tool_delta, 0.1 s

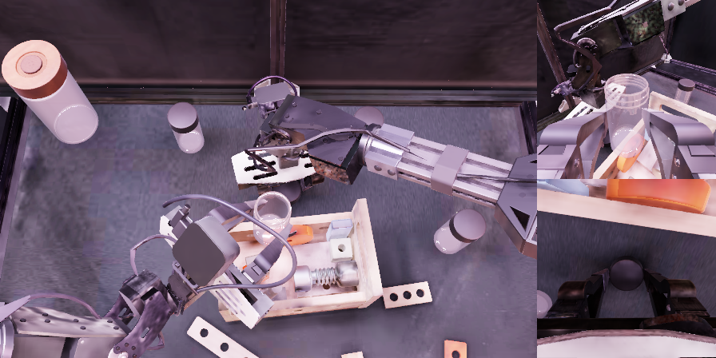R 26 732 273, 0 100 1, -97 0 -24, 43. L 1 571 173, 69 23 69, 70 2 -71, 36. Camera 752, 0 93 36, 100 0 0

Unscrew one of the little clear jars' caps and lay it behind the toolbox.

R502501503501501500510 L500500500500500500464
